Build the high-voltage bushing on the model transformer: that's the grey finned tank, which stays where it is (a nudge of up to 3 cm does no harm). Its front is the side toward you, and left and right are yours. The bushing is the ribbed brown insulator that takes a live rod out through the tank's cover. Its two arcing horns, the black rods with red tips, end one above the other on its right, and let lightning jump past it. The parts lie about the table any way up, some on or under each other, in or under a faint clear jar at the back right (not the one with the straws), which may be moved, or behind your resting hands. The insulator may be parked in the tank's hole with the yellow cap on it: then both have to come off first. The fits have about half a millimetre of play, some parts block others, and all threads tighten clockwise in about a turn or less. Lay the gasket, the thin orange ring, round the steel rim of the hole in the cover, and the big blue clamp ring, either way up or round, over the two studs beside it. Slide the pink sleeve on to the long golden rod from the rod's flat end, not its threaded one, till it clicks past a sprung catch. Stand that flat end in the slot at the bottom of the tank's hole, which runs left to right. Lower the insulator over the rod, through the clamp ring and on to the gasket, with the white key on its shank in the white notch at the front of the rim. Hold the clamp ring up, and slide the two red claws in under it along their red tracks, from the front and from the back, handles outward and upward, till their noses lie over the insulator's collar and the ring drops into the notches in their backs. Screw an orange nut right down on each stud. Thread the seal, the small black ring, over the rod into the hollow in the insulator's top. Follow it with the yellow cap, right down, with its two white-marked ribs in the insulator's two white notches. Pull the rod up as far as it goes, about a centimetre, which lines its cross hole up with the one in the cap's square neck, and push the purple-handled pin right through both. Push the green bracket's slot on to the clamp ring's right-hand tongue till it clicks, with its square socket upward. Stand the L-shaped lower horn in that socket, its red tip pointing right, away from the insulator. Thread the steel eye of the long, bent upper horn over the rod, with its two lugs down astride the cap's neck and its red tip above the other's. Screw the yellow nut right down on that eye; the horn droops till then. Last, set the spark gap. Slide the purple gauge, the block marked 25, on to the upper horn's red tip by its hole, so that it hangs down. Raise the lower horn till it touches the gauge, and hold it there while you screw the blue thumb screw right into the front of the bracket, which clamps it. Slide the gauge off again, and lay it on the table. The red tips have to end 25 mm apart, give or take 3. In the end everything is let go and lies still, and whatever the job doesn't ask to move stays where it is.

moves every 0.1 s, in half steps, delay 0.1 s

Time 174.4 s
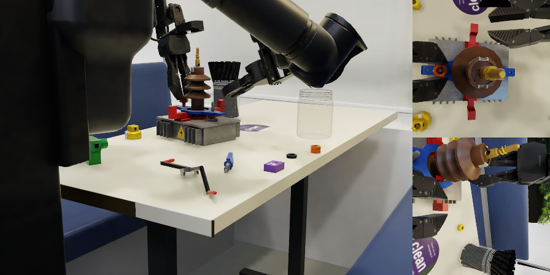C512 R518545612441546566574498567026e556511481 L486548614518597481425501434024e397488595

L499500503498546501490
L499500503498546501490
L501500502500546500490
L500498500500546500490e549480498
L500498500500546500490e557476495
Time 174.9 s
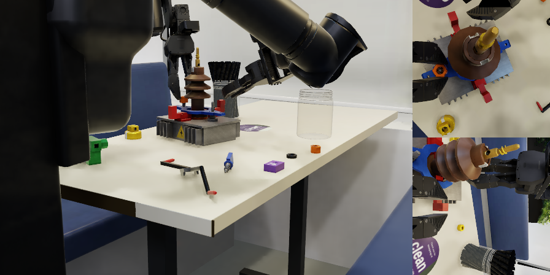C512 R518545612441546566574498567026e556511481 L486548614508596475404501472024e407487595

L498498501501548502490
L501500502501528502490
L501498502498506501490
L500498500
hold
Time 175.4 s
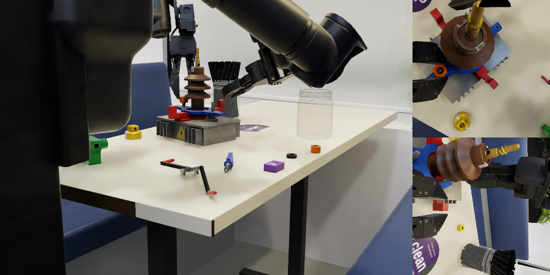C512 R518545612441546566574498567026e556511481 L486548614501597474400500496024e417484594

L500498500500500500514
L502498499503502501508
L502500499501478502514
L500502500500452500509
L496502501500444500506e424478515
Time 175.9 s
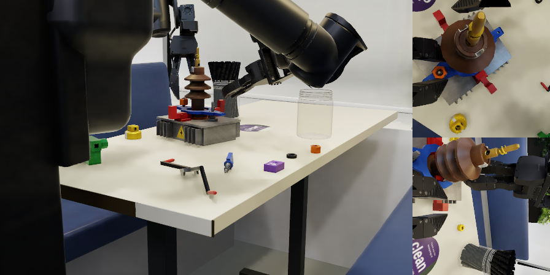C512 R518545612441546566574498567026e556511481 L487548614504597474401500484034e413484594

L498502497500446500500e435478510
L494502499501446502500
L496502498501444502500
L499500496500446500500
L501498494500446500500
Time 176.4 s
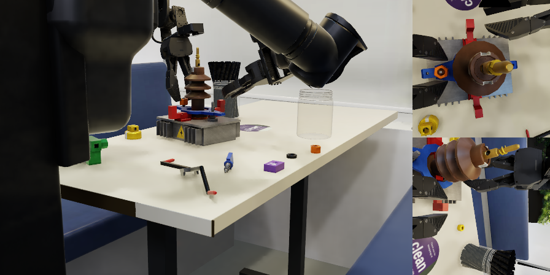C512 R518545612441546566574498567026e556511481 L486550615516597480423500437038e399482596

L498500497500444500493
L498502494500446500493
L497500495500470500494
L499498496499492498500
L500502500500498500479
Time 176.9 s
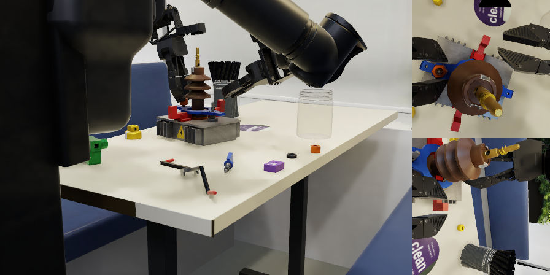C512 R518545612441546566574498567026e556511481 L486550614523597489453501412032e395482596

L497504499500500500479
L499504498500520500484
L498506501500540500488
L498506501500548500488
L499504503501546502488
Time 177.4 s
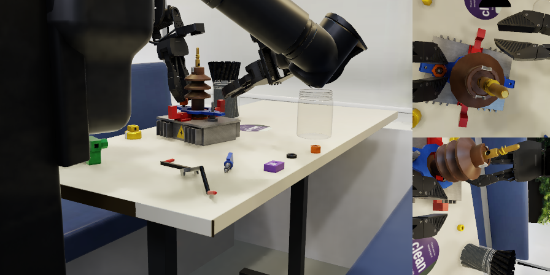C512 R518545612441546566574498567026e556511481 L486550614521596484437501422024e395482596

L499504503501546502490
L499506503501546502490e532510498
L499504503500546500490e537510497
L500504500498546501490
L501504502498546501490
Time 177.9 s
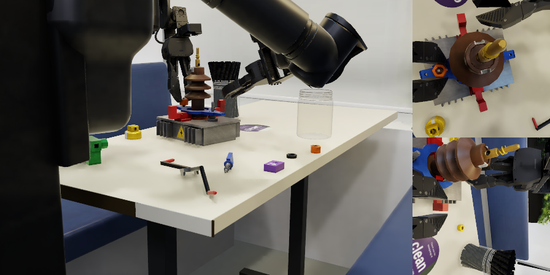C512 R518545612441546566574498567026e556511481 L486550614512597477410501456024e402483596

L499504503500546500490
L499504503500546500490
L501504502500546500490
L501504502500526500490
L501504502
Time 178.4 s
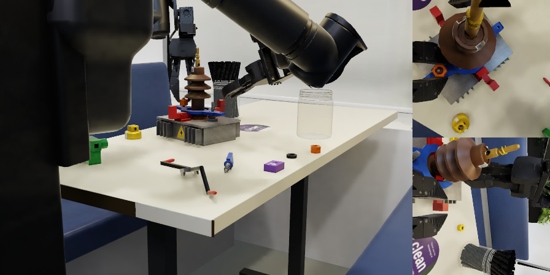C512 R518545612441546566574498567026e556511481 L486550614502597474400501496024e416484594

hold
hold
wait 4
L500502500500500500514
L500498500500500500508
L501498502500474500513
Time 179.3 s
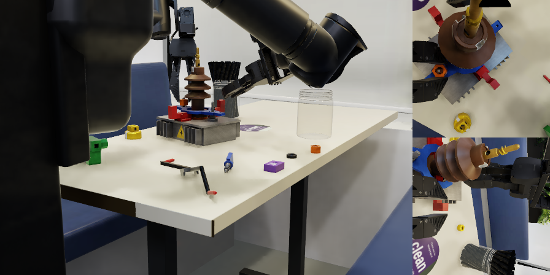C512 R518545612441546566574498567026e556511481 L486550614501597474400501497028e416484594

L501498502500452500508
L496496501501446502506e428478515
L499496496501446502500e439476510
L496496498501444502500
L496498498500444500500
